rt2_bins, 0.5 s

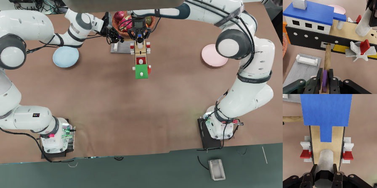R 424 -51 292, -32 -1 -95, 1 -100 1, 31. L 512 65 217, -6 -73 -68, -99 -6 15, 13. Camera -203 -15 1121, 34 -2 -94, -8 -100 -1

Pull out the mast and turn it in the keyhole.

0 128 128 128 128 128 128 254 128 129 128 128 94 127 254
